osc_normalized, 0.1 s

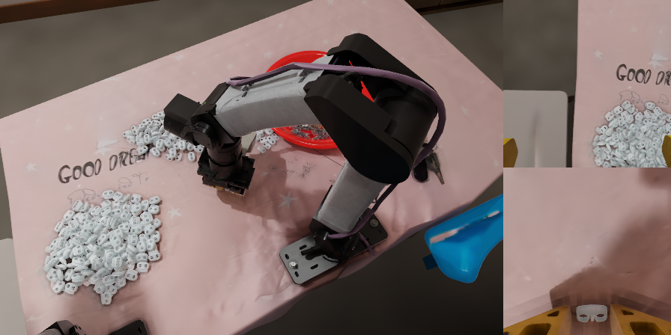R 191 -104 10, -1 1 -100, -68 -73 0, 23. L 282 272 305, 49 0 -87, 0 -100 0, 94. Camera -120 0 699, 42 -21 -88, -44 -90 0

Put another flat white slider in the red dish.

[0.012, 0.009, 0.024, 0.010, -0.014, -0.012, 0.83, 0.000, 0.000, 0.000, 0.000, 0.000, 0.000, -1.00]
